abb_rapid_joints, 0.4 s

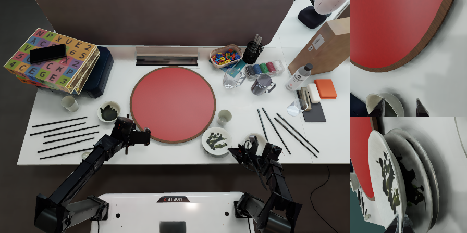R joints -26 72 24 -20 -52 25, 247 -269 58, 52 61 -59, -39 -45 -81, 4. L joints -26 78 53 -30 -8 74, 325 173 121, 54 -13 -83, -83 8 -55, 26. Camera 3 1 1024, 39 -2 -92, -2 -100 1
T_ROB_R: MoveAbsJ [-25.8,72.0,23.9,-20.2,-52.0,25.0], vmax, fine, tool0;
T_ROB_R: g_MoveTo 3.7;
T_ROB_L: MoveAbsJ [-25.8,78.1,53.4,-30.3,-7.9,74.2], vmax, fine, tool0;
T_ROB_L: g_MoveTo 26.2;

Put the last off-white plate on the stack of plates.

T_ROB_R: MoveAbsJ [-25.1,73.3,23.2,-17.5,-50.8,25.8], vmax, fine, tool0;
T_ROB_R: g_MoveTo 17.3;
T_ROB_L: g_MoveTo 26.3;
